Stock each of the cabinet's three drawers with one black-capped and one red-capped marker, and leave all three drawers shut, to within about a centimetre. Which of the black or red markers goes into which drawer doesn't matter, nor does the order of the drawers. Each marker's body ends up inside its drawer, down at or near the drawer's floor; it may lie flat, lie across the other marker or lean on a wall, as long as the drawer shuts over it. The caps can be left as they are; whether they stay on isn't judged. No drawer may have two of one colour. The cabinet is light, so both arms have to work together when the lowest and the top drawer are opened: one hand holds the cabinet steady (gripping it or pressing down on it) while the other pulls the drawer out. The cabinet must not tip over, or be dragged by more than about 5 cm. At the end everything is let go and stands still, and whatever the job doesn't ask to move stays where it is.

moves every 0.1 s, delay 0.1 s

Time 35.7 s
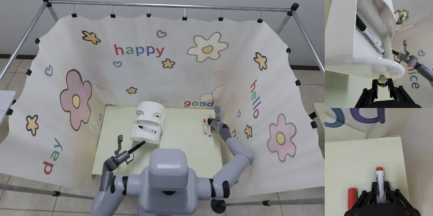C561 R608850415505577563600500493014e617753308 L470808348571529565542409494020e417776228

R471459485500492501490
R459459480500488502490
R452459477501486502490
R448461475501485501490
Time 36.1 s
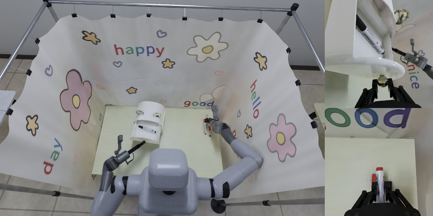C561 R595836408496578563600501506014e624745301 L470808348571529565542409494020e417776228

R447463474500484501490
R446466474500484501490e508495488
R445467474501484501490e505499491
R443469473500484502490
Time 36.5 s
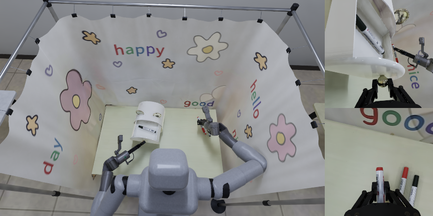C561 R573822397481578560596502529014e628740297 L470808348571529565542409494020e417776228

R444470473500483502490
R444469475501483502490
R444470475500484501490
R441470475500483501490
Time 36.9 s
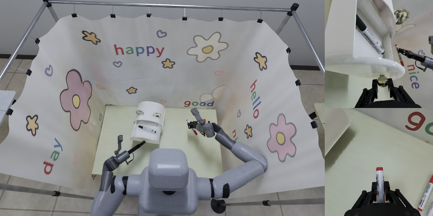C561 R550811386466578552586504550014e628739297 L470808348571529565542409494020e417776228

R440469476501483502490e490506516
R439471475500483502490e486509519
R438474475500483502490
R437476478500482502490
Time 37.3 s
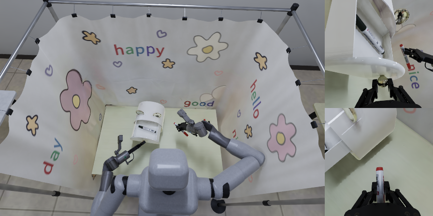C561 R526801376453578541572506569014e623740305 L470808348571529565542409494020e417776228

R437477481500482502490
R436482487500483502490
R434486490500483502490
R433494495500483501490
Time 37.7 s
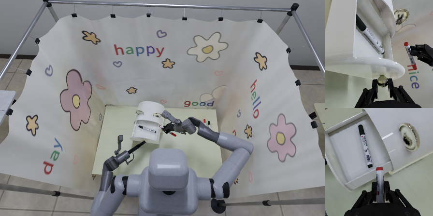C561 R500793368442577527551509585014e611741318 L470808348571529565542409494020e417776228

R433500499501484501490
R441507503500486501490
R448510504500488501490
R460511506500491500490
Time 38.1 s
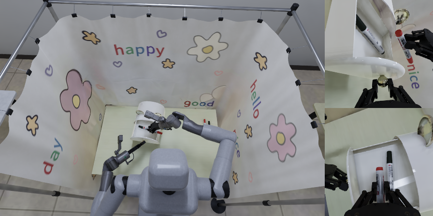C561 R474795368436576513530510595014e591740331 L470808348571529565542409494020e417776228

R467510505500492500490
R483505505501496500490
R495500503
R500499502
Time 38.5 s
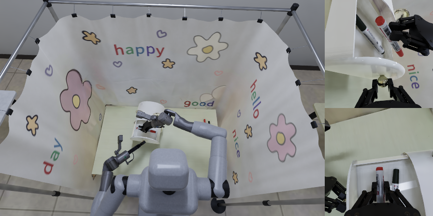C561 R463798369435576507522510597014e580739335 L470808348571529565542409494020e417776228

R500499501
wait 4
R500505501
R500511501
R500520499
R500523497
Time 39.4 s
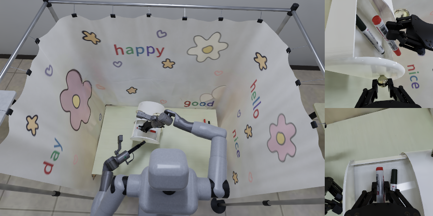C561 R463800370435576508522508597014e580740335 L470808348571529565542409494020e417776228

R500523497
R500521497
R499517497
R499513497
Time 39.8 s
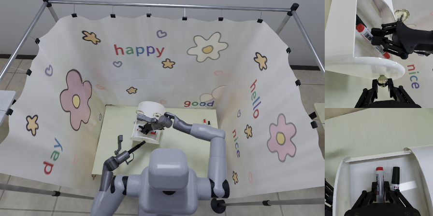C561 R463808369435576508522509597014e579743334 L470808348571529565542409494020e417776228

R499509498
R500507498
R500504498
R500502498
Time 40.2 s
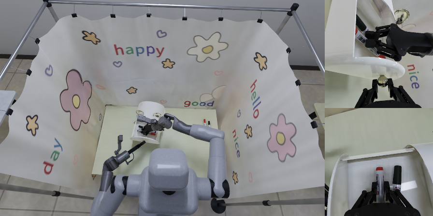C561 R463811369435576508522509597014e578745334 L470808348571529565542409494020e417776228

R500502499
R500502499
R500501499
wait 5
R500501499500500500514
R500501499500500500512
R500500500500500500509
hold
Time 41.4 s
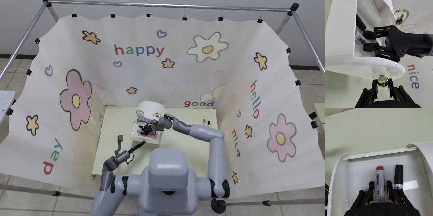C561 R463812369435576507522509597024e578745334 L470808348571529565542409494020e417776228

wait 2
R500493501
R500487501
R500480502
R501477503
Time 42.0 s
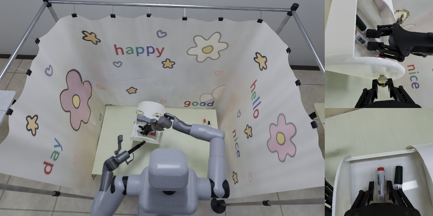C561 R463809368435576507522510597024e579744334 L470808348571529565542409494020e417776228

R501464505501504501500
R503453507502507501500
R504453514504509503500 L501500505
R507460522505512503500 L501500510
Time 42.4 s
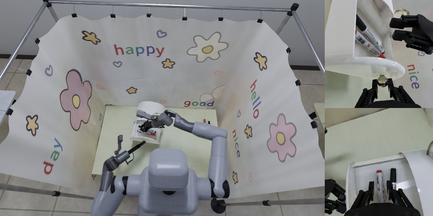C561 R464797370436576511527509596024e581740334 L470808348571529565542409494020e417776228

R513474537505517503500 L502500521
R516482548506519505500 L504500529
R519494554505520505500 L505500535
R520501557505520504500 L505500537
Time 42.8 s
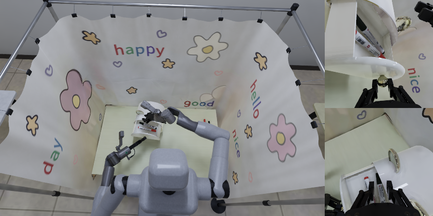C561 R469783387438570535551502586024e584742333 L472808358570529565542409495020e417782237

R517509546504516503500 L505500538
R512513534503512503500 L505500538
R507519520501507502500 L504500532
R504524510500503501500 L503500526
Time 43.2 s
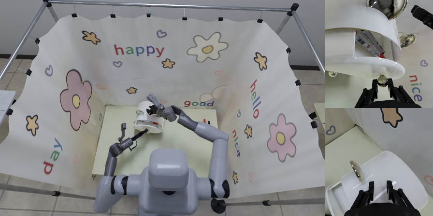C561 R476786405444564552568500574024e584746332 L474808372571529565542409494020e417789251

R501521503 L502500519
R501517500 L502499515
R501513499e499511496 L501499510
R503514498e500511496 L501500506
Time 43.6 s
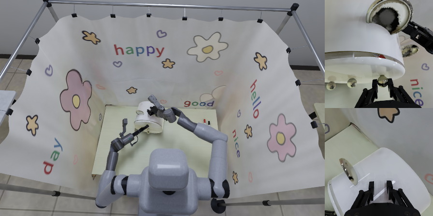C561 R476793407444564553569500573024e583749331 L475808380571529565542410494020e418791258

R502512497 L501500503
R503511497
R503511497
R503511497 Le496498501
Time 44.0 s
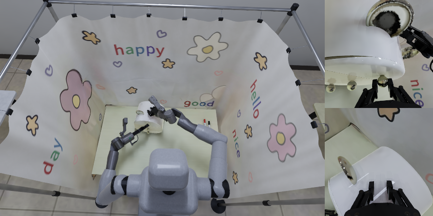C561 R476795406443563554569500573024e583751330 L475808381571529565542410494020e418791260

R503511497 Le496498501
R503511496
R503511496
R503511497
